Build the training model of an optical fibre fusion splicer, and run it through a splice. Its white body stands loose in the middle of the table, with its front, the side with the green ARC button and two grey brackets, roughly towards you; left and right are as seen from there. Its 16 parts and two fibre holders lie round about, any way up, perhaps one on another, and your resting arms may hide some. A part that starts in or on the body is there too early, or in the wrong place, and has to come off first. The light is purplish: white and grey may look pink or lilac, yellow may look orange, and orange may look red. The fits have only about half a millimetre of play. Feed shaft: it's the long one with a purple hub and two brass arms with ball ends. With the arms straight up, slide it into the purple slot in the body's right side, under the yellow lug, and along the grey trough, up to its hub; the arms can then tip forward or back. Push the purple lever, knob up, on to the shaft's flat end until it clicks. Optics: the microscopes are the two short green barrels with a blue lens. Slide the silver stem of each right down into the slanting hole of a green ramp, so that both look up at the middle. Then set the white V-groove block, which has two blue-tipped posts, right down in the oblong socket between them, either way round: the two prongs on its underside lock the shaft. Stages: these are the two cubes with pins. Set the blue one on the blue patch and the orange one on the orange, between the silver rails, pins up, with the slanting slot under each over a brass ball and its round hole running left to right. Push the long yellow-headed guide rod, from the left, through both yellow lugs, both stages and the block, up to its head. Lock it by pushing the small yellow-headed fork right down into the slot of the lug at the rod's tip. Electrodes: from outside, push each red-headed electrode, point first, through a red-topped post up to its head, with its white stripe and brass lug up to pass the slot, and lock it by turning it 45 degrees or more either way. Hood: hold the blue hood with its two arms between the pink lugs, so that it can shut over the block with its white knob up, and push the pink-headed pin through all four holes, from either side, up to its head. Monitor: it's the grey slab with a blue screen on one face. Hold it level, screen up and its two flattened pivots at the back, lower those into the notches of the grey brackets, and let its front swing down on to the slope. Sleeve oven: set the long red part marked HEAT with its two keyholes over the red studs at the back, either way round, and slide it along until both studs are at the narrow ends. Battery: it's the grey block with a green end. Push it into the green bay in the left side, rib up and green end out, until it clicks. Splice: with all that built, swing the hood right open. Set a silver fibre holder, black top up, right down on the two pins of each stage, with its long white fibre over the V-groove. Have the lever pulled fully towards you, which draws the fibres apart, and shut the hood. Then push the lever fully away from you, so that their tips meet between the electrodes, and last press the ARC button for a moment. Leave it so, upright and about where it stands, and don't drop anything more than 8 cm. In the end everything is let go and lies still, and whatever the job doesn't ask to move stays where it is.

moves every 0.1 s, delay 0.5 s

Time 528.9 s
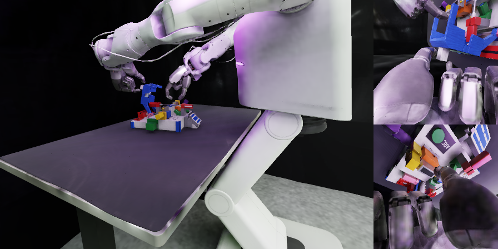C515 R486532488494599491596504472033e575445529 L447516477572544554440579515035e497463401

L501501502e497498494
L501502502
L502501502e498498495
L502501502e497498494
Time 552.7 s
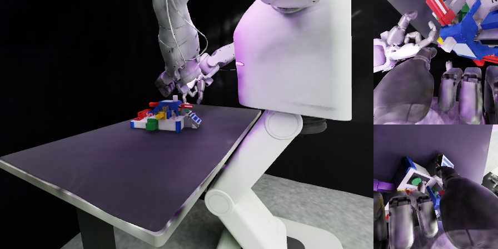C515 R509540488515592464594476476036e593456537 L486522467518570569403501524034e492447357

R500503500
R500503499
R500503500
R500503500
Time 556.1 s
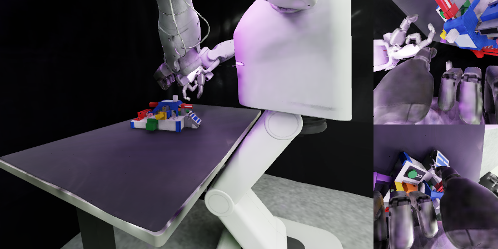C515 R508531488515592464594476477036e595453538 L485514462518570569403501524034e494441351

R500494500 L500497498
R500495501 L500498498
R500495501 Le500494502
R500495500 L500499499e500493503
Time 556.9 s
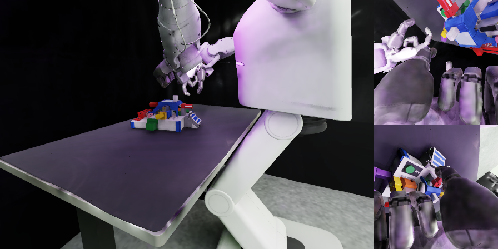C515 R509526488515592464594476477036e596451539 L485512460518570569403501524034e495438350

R500497500
R500497501 L501499500
R500497501 L501499499
R500497500 L500499499e500493502
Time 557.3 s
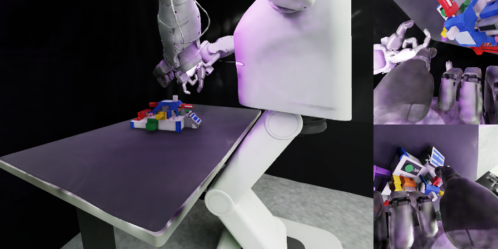C515 R509524488515592464594476477036e597450539 L485511460518570569403501524034e495437350

R500496500 L500498499e500493503
R500496500 L500498500
R500497501 L500499499
R500498501
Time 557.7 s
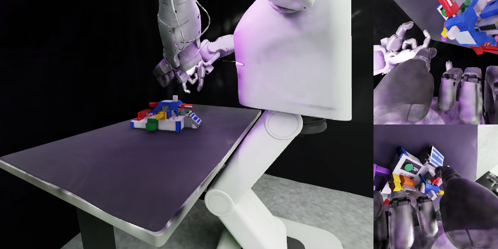C515 R509523488515592464594476477036e597450539 L485511460518570569403501524034e495436350

hold
hold
hold
hold
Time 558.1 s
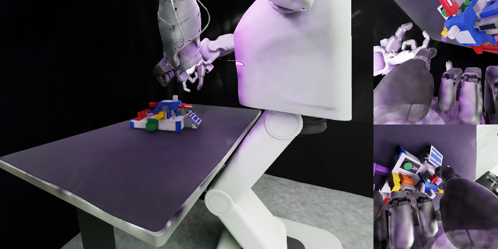C515 R509521488515592464594476477036e597449539 L485510459518570569403501524034e495435350

hold
hold
hold
hold
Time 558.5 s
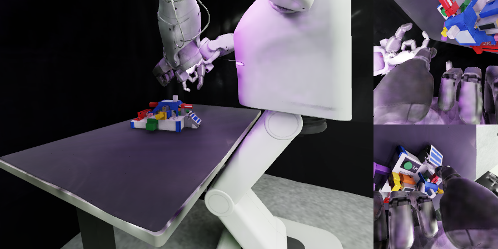C515 R509521488515592464594476477036e597449539 L485510459518570569403501524034e495435350

hold
hold
hold
hold
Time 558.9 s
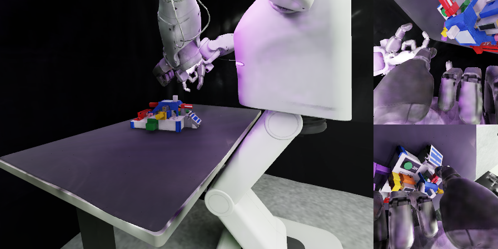C515 R509521488515592464594476477036e597449539 L485510459518570569403501524034e495435350

hold
hold
hold
hold
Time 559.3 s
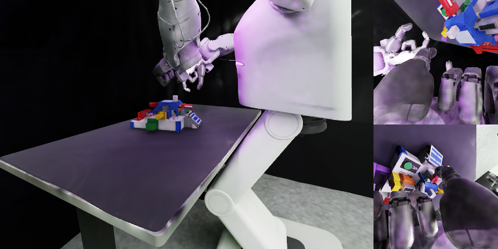C515 R509521488515592464594476477036e597449539 L485510459518570569403501524034e495435350

done
